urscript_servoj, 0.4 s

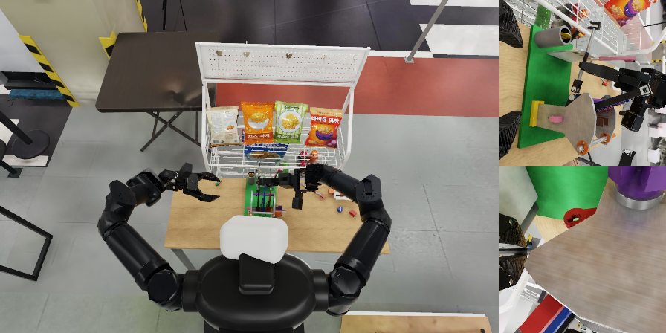R joints 98 -142 -66 -69 45 -30 -25, 519 -35 116, 18 86 -47, -20 50 84, 8. L joints 88 133 37 -73 78 -33 -48, 475 142 138, 5 -88 -47, -100 -6 0, 79. Camera -112 20 1347, 50 -1 -86, 0 -100 1
servoj([1.7182, -2.4754, -1.1514, -1.2050, 0.7893, -0.5224, -0.4329]) # right
rq_move(232) # right
servoj([1.5298, 2.3152, 0.6543, -1.2815, 1.3573, -0.5778, -0.8371]) # left
rq_move(40) # left

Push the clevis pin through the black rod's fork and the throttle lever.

servoj([1.7191, -2.4693, -1.1493, -1.2125, 0.7928, -0.5179, -0.4306]) # right
rq_move(255) # right
rq_move(38) # left
